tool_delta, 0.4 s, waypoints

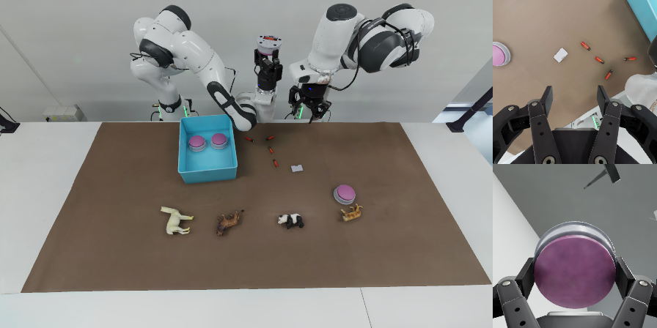R 85 410 795, -5 -100 -3, 53 0 -85, 79. L 214 576 623, -5 100 3, -82 -6 57, 62. Camera 891, 2 81 58, 100 -2 0

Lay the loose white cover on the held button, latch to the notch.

R501500499500500500460 L513445634504502438499
